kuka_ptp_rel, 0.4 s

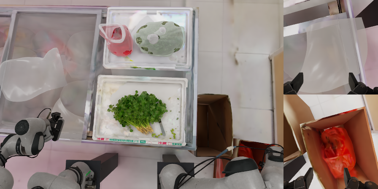R joints -63 31 -18 -124 19 151 -74, 65 -853 14, 0 1 -100, -39 -92 -1, 62. L joints -14 -28 45 -170 33 147 105, 306 414 127, 5 -1 -100, -96 29 -5, 89. Camera 288 -206 1403, 16 8 -98, 1 -100 -8

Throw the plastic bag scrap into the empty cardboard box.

R: PTP_REL {A1 0.11, A2 -0.01, A3 -0.17, A4 0.05, A5 0.12, A6 -0.08, A7 -0.12}
R: GRIP(62.7)
L: PTP_REL {A1 -0.53, A2 1.74, A3 0.89, A4 -0.27, A5 0.14, A6 2.02, A7 0.07}
